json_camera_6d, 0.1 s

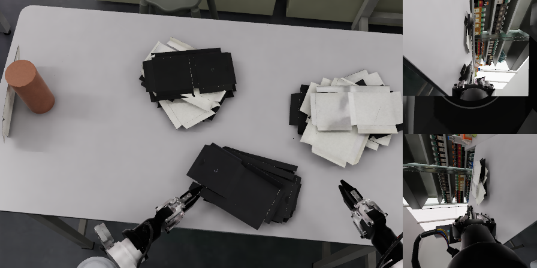R 308 115 1027, -45 -73 51, 9 53 84, 25. L -7 134 1079, 75 -55 36, 7 -47 -88, 39. Camera 1117, 0 -36 -93
{"right": {"position": [0.308, 0.115, 1.027], "rotation": [0.886, -0.429, 0.173, 0.092, 0.531, 0.843], "gripper": 0.025}, "left": {"position": [-0.007, 0.134, 1.079], "rotation": [-0.653, -0.688, 0.317, 0.072, -0.473, -0.878], "gripper": 0.039}}

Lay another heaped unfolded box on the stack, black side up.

{"right": {"position": [0.308, 0.115, 1.027], "rotation": [0.886, -0.430, 0.174, 0.092, 0.531, 0.842], "gripper": 0.024}, "left": {"position": [-0.016, 0.120, 1.047], "rotation": [-0.678, -0.704, 0.213, 0.114, -0.387, -0.915], "gripper": 0.040}}
